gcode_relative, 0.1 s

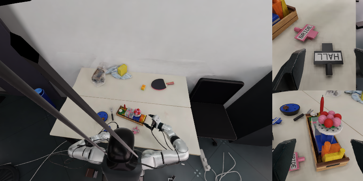R 295 -130 145, 49 83 -26, 86 -51 0, 75. L 184 18 51, 21 -88 -42, -97 -23 0, 69. Camera -119 -57 1012, 62 3 -79, 8 -100 3

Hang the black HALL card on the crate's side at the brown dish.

T1 G91 G1 X0.0 Y0.0 Z0.0 A0.0 B0.0 C0.0 S75.8
T2 G91 G1 X0.2 Y-1.0 Z-9.1 A0.0 B0.0 C0.0 S70.2
